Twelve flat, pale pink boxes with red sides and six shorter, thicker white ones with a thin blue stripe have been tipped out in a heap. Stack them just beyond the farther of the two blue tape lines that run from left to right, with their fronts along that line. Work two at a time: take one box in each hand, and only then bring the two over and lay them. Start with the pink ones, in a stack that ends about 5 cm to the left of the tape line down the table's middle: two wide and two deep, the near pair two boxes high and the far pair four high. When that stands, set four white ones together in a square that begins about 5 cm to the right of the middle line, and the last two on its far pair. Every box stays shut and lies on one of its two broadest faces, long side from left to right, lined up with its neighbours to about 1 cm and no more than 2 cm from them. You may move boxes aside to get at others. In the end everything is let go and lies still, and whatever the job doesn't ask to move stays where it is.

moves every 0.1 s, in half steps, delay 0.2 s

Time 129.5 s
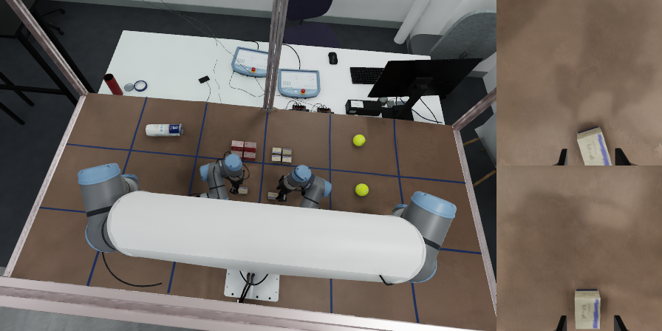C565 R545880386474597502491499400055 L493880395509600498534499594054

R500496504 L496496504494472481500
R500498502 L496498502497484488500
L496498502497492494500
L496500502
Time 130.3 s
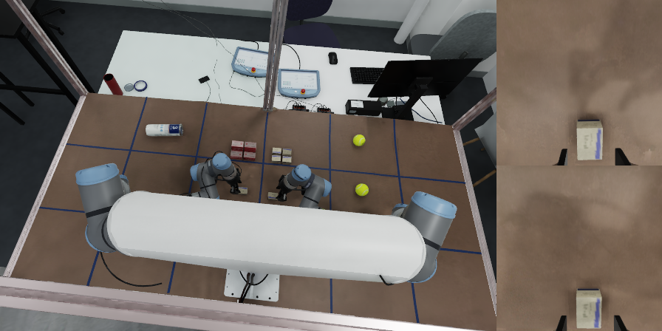C565 R545879387475597501491499400055 L493879396525597496511501599054

hold
hold
hold
hold
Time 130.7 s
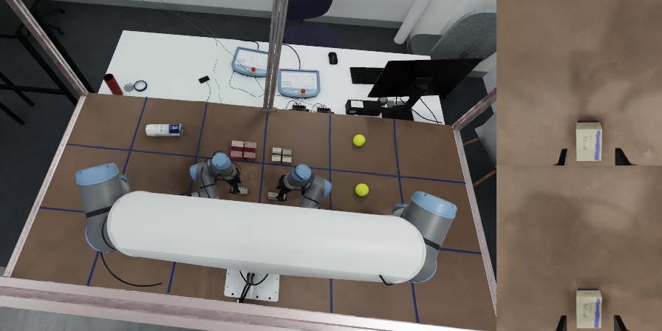C565 R545879387475597501491499400055 L493879396525597496511501599054

hold
R496506500 L502508500
R494512501 L504518500
R490528501 L510536499500498500500
R486544501 L516550496
R484550502 L518554496
R484550502 L518554496
R486546501 L516548496
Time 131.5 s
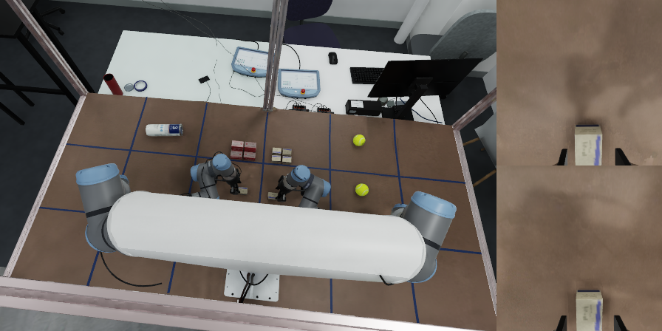C565 R545882387475597502491499400055 L493883396525597497510501599054

R488542501 L516542496
R488536501 L514532497
R490532501 L512524497
R492524501 L508514497
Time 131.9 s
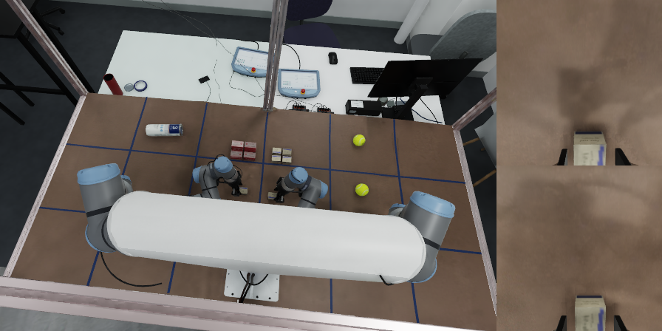C565 R543888387475597502491499400055 L495889396525597497510501600054

R494518501 L506508497
R496512498 L506504497
R496506498 L506502497
R498504500500500500470 L506500495500498500470
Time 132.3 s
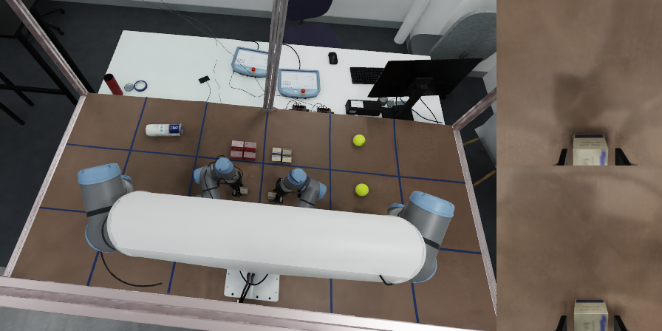C565 R542891387475597502491499400055 L495891396525597497510501600054

R498502500500500500470 L504500498500498500470
R498502500500500500470 L502500498500498500470
hold
R498494500500500500481 L500492500500500500481
